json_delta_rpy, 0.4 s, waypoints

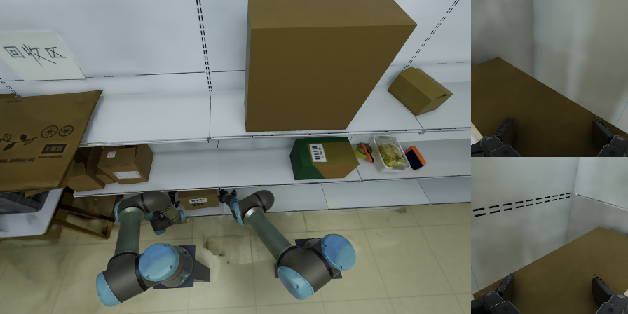R 568 168 232, 63 46 -63, -69 -5 -73, 88. L 543 464 234, 67 -48 -57, 67 6 74, 88. Camera -87 43 1757, 53 -2 -85, -5 -100 -1

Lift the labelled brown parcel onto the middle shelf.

{"right": {"position": {"x": -12.4, "y": -5.9, "z": 26.1}, "rotation": {"roll": 0.4, "pitch": -0.3, "yaw": 0.3}}, "left": {"position": {"x": -9.5, "y": -10.7, "z": 24.3}, "rotation": {"roll": -0.4, "pitch": -0.1, "yaw": -0.7}}}
